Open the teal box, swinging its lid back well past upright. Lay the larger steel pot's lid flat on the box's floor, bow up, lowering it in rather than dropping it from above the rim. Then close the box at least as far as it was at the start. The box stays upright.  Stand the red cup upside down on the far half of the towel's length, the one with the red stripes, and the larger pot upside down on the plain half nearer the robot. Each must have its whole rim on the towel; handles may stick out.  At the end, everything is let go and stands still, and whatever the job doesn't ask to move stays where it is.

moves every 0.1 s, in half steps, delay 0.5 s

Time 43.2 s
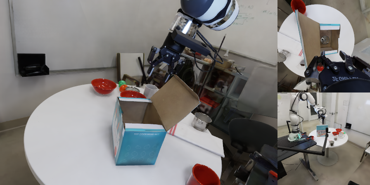C525 R531553398477597493405476480069e611426328

R581520484
R544542481
R508558477
R478570476
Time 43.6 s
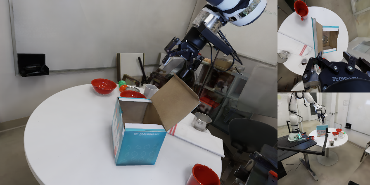C525 R543545398465593493409464480087e620421321

R460580479
R442548477
R427510480504500496500
R421476486504502494500
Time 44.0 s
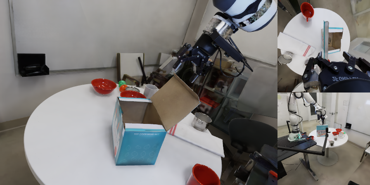C525 R552548399464593492409463480087e622420319

R415464487505504492500
R413468485505504488500
R417476484505504488500
R415496481503504488500
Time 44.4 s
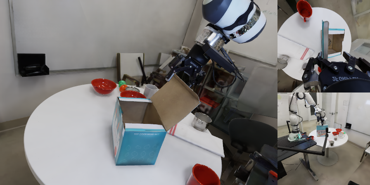C525 R547558394465593490409463479087e618423324

R415512483503504488500
R417522486503504488500
R419536488503504486500
R418548492503504486500
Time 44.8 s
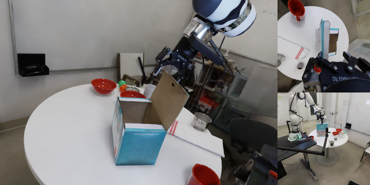C525 R534553392467594492409466478087e614423324

R422552494505504488500
R428564498505504488500
R432572501505504488500
R438574501507504488500
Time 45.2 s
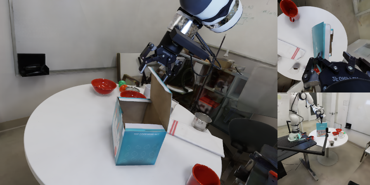C525 R521553388471595492407470478087e609426325

R444582504507504488500
R450588504507504488500
R455588507507504488500
R465584509507504490500
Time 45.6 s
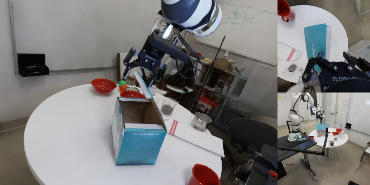C525 R511559385475597492406474478087e602430329

R473580510509504491500
R481570511509502493500
R487562511509502493500
R489542511506502494500
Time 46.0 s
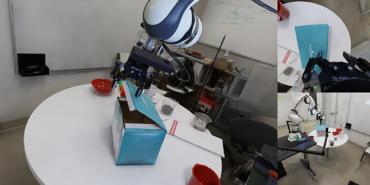C525 R503570383480598493405479478087e593438333

R493526512506504494500
R497476512509504491500
R503436508509502483500
R510392503510502475500
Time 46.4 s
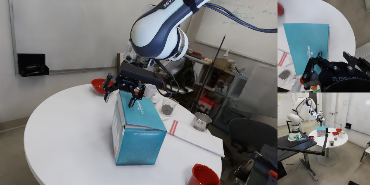C525 R499583383484598494404483478087e585446335

R516354499510502469500
R518376497508504477500
R520416498507504485500
R524464498505504488500
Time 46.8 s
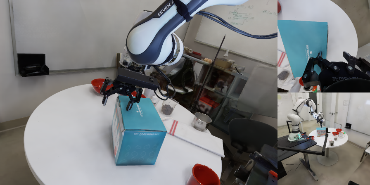C525 R498587384486599495404485478087e583449335

R526492500505504490500
R524500500505504490500
R520500500505504492500
R516498495502502494500
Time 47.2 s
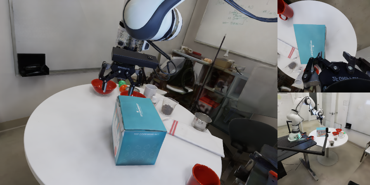C525 R497571384495600498403495477087e583444330

R510498495
R508496497
R506494498
R504492498
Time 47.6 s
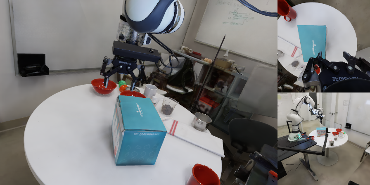C525 R498568385497600499403497477087e585442329

R502492498
R502494498
hold
hold
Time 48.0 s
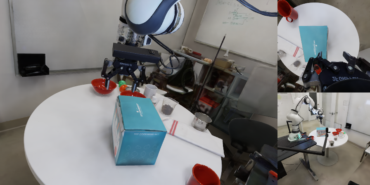C525 R499569385500600500402500478087e584442328

hold
hold
hold
hold
